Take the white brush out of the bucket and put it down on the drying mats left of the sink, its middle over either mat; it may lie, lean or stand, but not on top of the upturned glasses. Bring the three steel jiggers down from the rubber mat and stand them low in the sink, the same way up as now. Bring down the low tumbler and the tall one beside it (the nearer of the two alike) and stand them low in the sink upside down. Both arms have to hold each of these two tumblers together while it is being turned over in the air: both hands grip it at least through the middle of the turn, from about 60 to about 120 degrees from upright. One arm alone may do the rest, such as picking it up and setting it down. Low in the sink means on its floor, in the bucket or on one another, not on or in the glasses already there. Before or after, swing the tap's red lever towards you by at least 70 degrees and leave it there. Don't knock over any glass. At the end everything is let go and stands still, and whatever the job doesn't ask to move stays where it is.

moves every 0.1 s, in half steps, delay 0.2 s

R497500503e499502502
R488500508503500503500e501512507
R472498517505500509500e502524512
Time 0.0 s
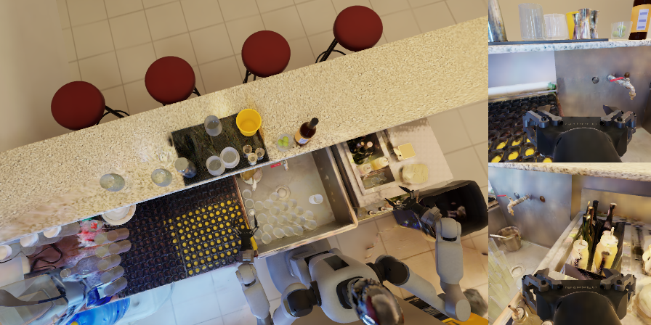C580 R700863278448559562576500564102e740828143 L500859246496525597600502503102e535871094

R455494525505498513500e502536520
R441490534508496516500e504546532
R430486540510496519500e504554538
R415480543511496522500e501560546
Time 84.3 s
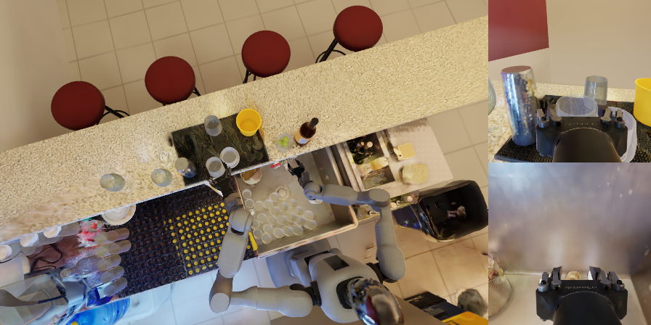C580 R577936332473564572594501535055e680851263 L462799305456526586589500546074e474805155

R504504500 L502492501
L502492501
L502492501
L502492501
L502494501
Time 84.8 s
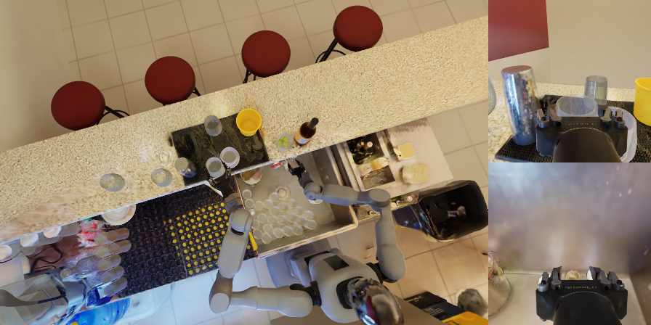C580 R577936332473565571594500535055e680851263 L462800305456526586589500546074e474805155

hold
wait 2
L509500473500496500490
L516500446500494500490
L525498434500494500490
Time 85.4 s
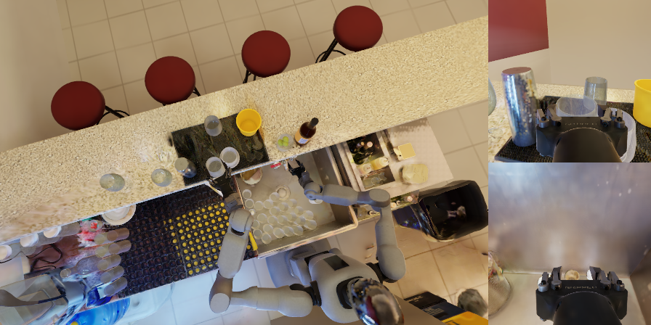C580 R578936332473565571594500535055e680851263 L462799305456526586589500546074e474805155

L527498433500494500490
L539500440502496496490
L544500445502498494490
L559500461505502489490
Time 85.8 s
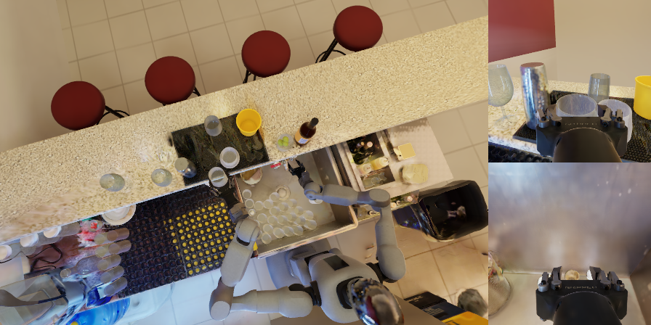C580 R578936332473565571594500535055e680851263 L466799291451527583586499551074e474807147

L564502474507506483490
L570502492508508480490
L566502501509508478490
L572502510510510476490
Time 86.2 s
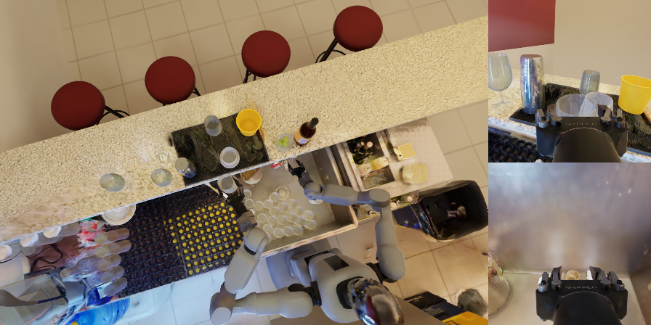C580 R578936332473565571594500535055e680851263 L477799284455528585586488549074e474808143

L573504512510512476490
L572504514509512478490
L570508513509512478490
L572508514509512478490
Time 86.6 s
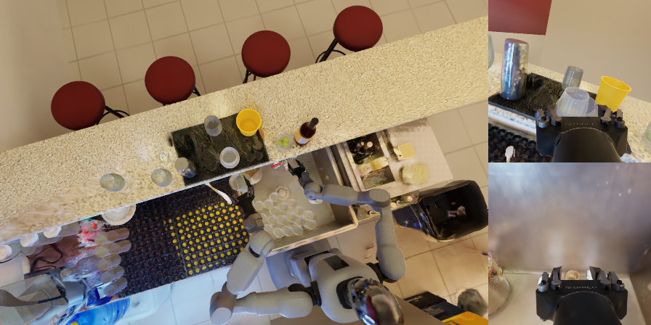C580 R578936332473565571594500535055e680851263 L491799286466529590586470542074e474808144

L571508512507510477490e498512516
L573508512508510475490e498514521
L572508514508512475490
L570508513509512478490
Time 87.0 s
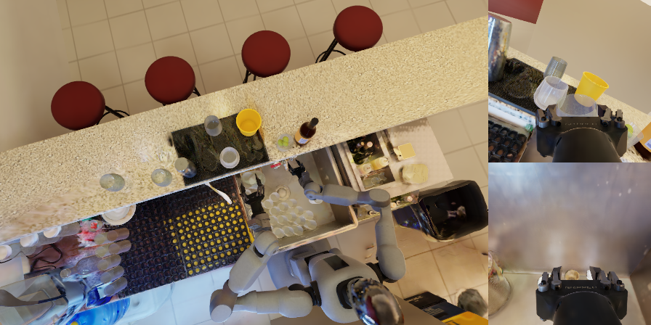C580 R578936332473565571594500535055e680851263 L505799289477527593582453534074e474808146

L570506513510510476490
L573508512508512475490
L573508512507512477490
L541506506505506487490
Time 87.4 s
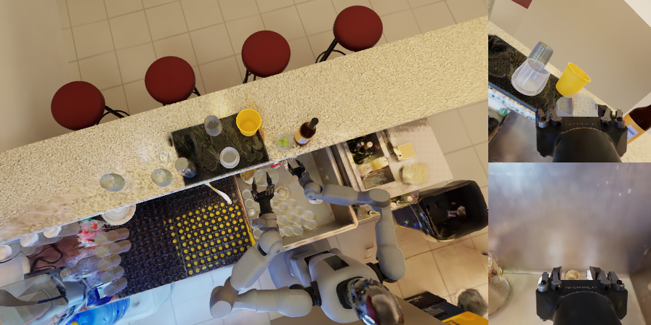C580 R578936332473565571594500535055e680851263 L519800291489523597574437524074e474809150

L539508505505506489490
L540506508504506484490
L546508508504508484490
L526506504503506493490e499514513
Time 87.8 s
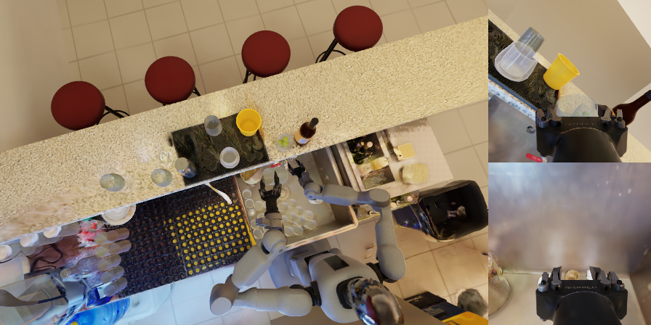C580 R578936332473565571594500535055e680851263 L529800293496520598568428517074e474810152

L523506503500504494490e500516511
L522506505501504492490
L524504504503504493490
L518506503503502493490
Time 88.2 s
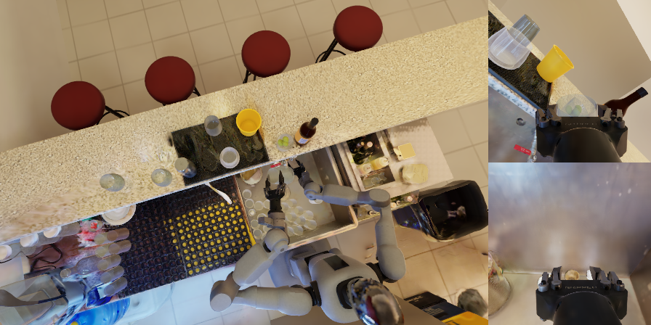C580 R578936332473565571594500535055e680851263 L534800294500518598563424514074e474812155

L520504504502504494490
L518506503500504494490
L516506502500502494490
L514506503502502494490
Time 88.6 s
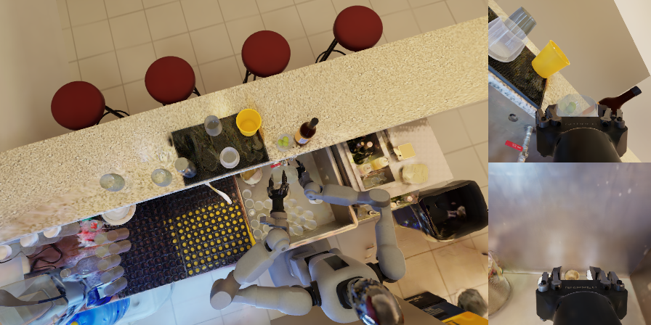C580 R578936332473565571594500535055e680851263 L538800295503516599560421511074e474813156

L512504503
L504506502
L502504501
L500504500
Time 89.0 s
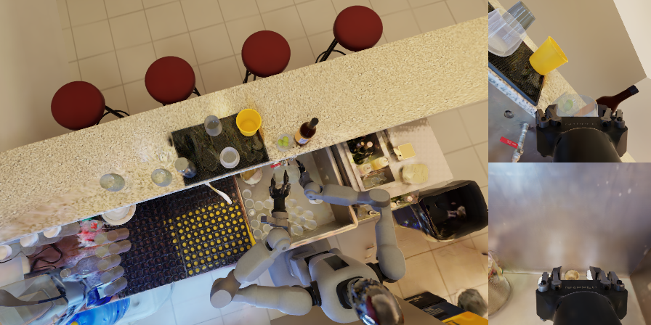C580 R578936332473565571594500535055e680851263 L540801295504514599558419509074e474813157

L500506500
L500506500
hold
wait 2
R512464486514492502500
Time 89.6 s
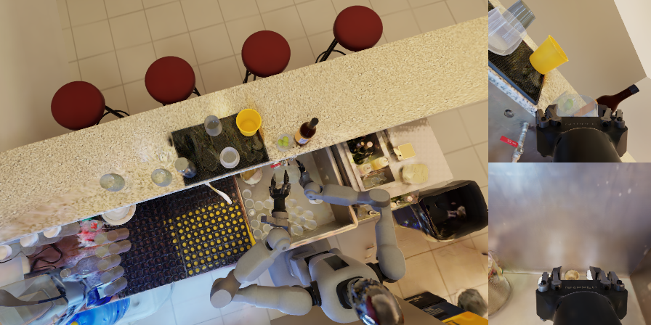C580 R578936332473565571594500535055e681851262 L540801295505515599558419509074e474813157

R527430472526482504500
R534418460529478503500
R530414458529480503500
R526414457529480503500
R530416458529478503500
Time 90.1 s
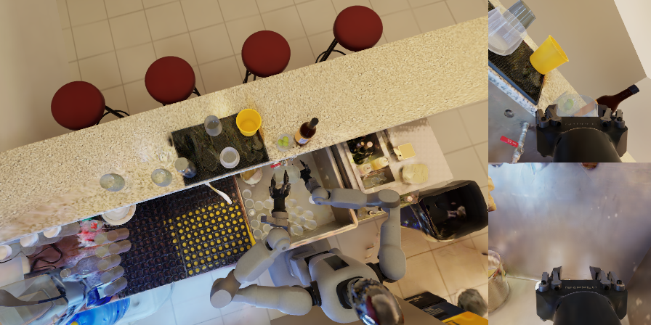C580 R583923328464550579589494544055e693846261 L540801295505515599558419509074e474813157

R534416460529480503500e579474472
R534416460529480503500e576476466
R531418456528480505500
R532416459529480503500
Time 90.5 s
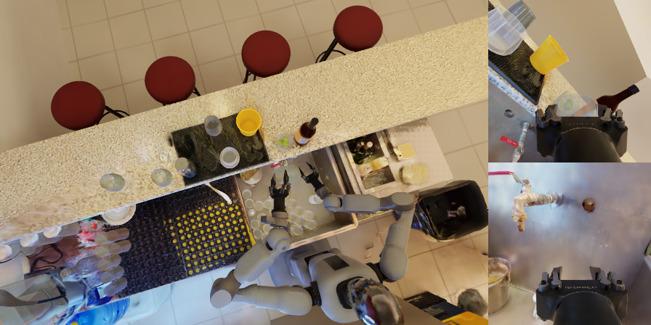C580 R589905320452532582582484555055e707840257 L540801295505515599558419509074e474813157

R527416461529480503500
R523416464529480503500
R515418463529480503505
R510416465531480504505
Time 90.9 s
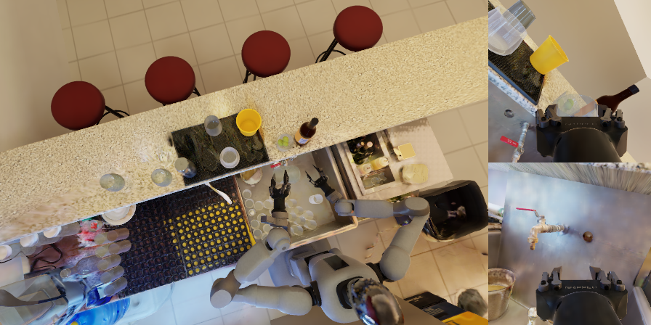C580 R595888313439513578574473562055e720834251 L540801295505515599558419509074e474813157

R499416465531480504508e536486469
R494418467529482503506e531488472
R484416465529482503510
R476416464531480504508
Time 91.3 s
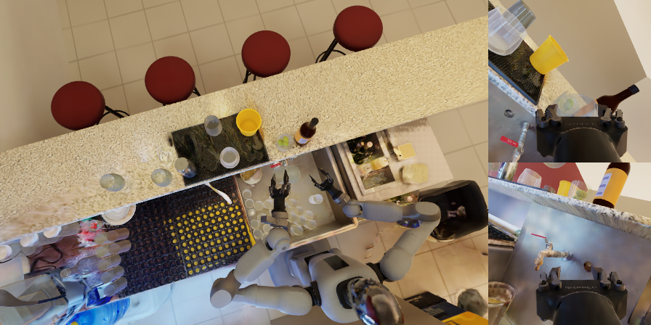C580 R596872305428495569565460564061e728829245 L540801295505515599558419509074e474813157

R466412467533480505513
R461416469531480504510
R455414468531480504515
R453414468531480504510
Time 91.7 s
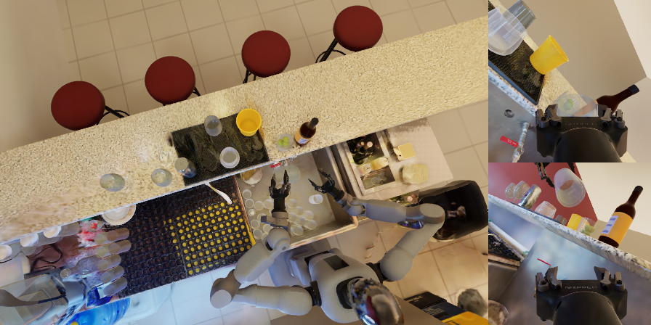C580 R591856298420480556557447563074e730827243 L540801295505515599558419509074e474813157

R451412467533480505515
R450412469533480505510e484500517
R444408473529480503513e479498520
R444402477526484504509
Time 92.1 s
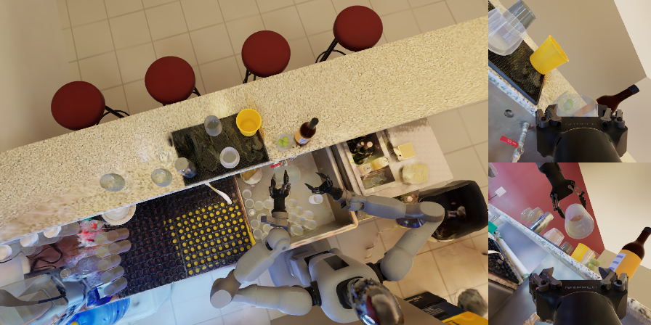C580 R582839291413468538549434557090e728825246 L540801295505515599558419509074e474813157

R441396491518490503507
R438398503508494501500
R462432502
R486470497
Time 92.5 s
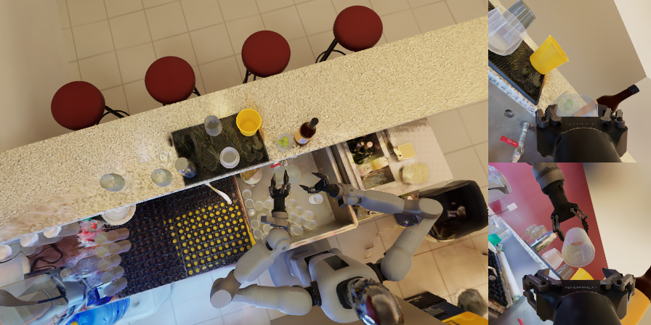C580 R570822288411463525545427552101e723823251 L540801295505515599558419509074e474813157

hold
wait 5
R487496501
R476494501
R471492501
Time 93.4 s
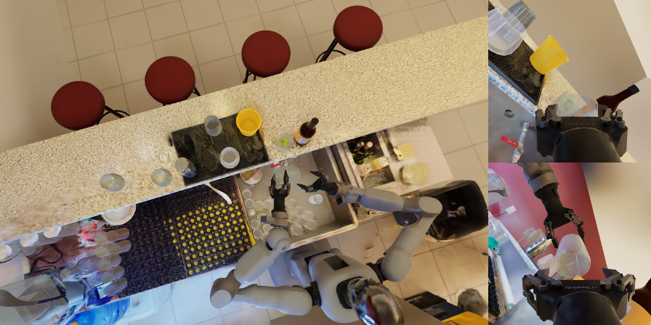C580 R567816288411462524545427551102e720821253 L540801295505515599558419509074e474813157

R474492505
R476490505
R474490507
R472488506
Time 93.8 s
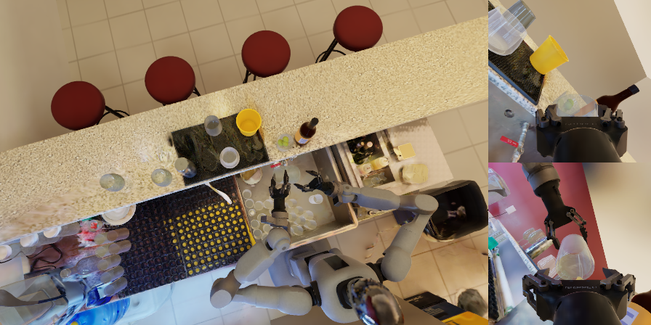C580 R562815289411462524545427551102e716821257 L540801295505515599558419509074e474813157

R479492504
R481490505
R477490508
R474486507
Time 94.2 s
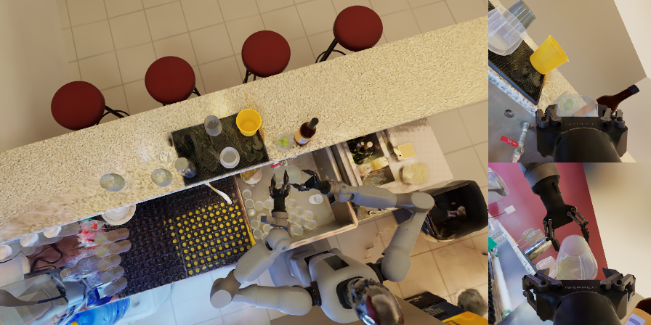C580 R557813290411462524545427551102e712821259 L540801295505515599558419509074e474813157

R483492504
R483492506
R479490509
R474486507
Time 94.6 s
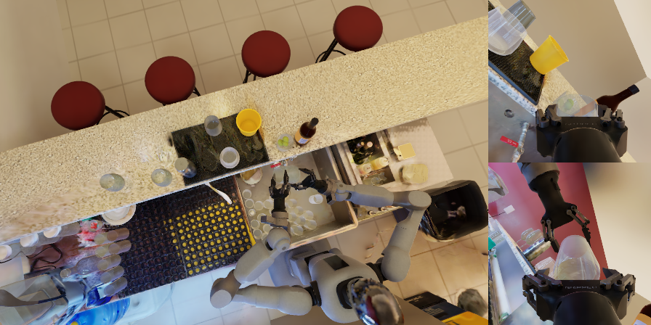C580 R552811291411462524545427551102e708821262 L540801295505515599558419509074e474813157

R483490504
R488494504
R490496504
R492496503500500500460
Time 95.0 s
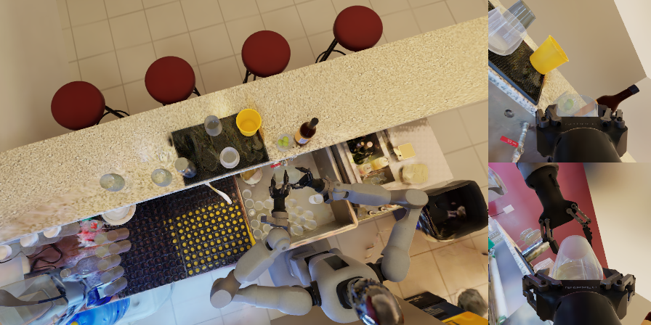C580 R548809292411462523545427551102e705821264 L540801295505515599558419509074e474813157

R497498501500500500460
R501498503500502500460e501510498
R500500500500500500460e501510498
R503500499500500500460
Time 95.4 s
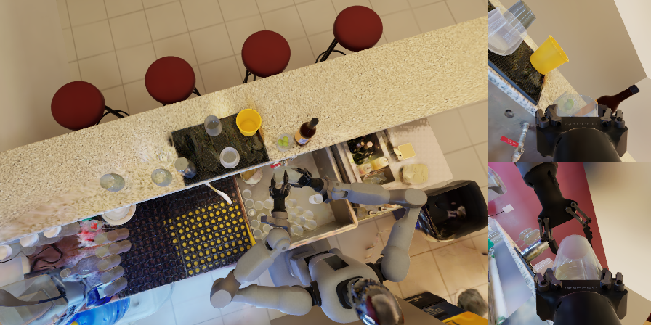C580 R547809292411462524545427551075e704821264 L540801295505515599558419509074e474813157

R503500499500500500460
R510506502504502484490 L508510501504502484490
R519512506510502470490 L511520505508502469490
R524514505513502464490 L516524504510502465490e502534490
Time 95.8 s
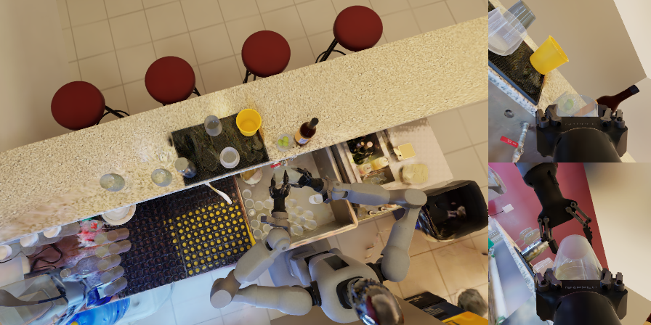C580 R547809293410464524544426551076e705821263 L540802295505514599556418509074e474814157

R524516505510502465490 L516524504510502465490e502538494
R514510503507502477490 L510514502506502479490
R514508503509502478490 L510514502506502479490
R517512505510502470490 L512520503510502470490
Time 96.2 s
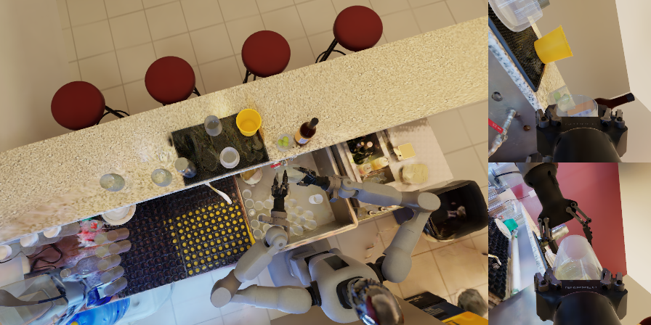C580 R551811294404483523526415545076e712812260 L543806296509506599536407502074e474819155

R516510504507502477490 L510516502507500477490
R516508504506502479490 L510514502506500479490e508544507
R517512505508500471490 L513518505509500471490e511562509
R515508506507500477490 L509514504509500478490
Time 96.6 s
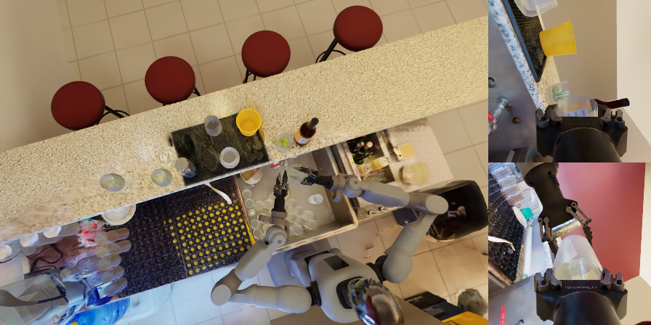C580 R554813294403498523512409540076e716806257 L545809297510499600520402497074e475823155

R513508505507500477490 L509512504508500480490
R517512507509500471490 L511518505509500473490
R515508506507502477490e504484495 L511514505507500477490e520570508
R515510506506502479490e501486498 L509514504507500477490e529586508
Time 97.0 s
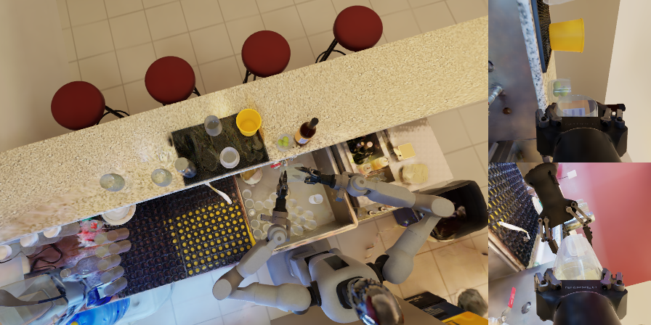C580 R557815295404514524494406534076e717800256 L547813297509492599502400491074e477833157

R516510504508500475490 L511516505509500473490
R513506505509500478490 L509510504509498478490
R510506506506500479490 L507510505508498480490e539574505
R510508506506500479490 L507512505506498479490e548586500
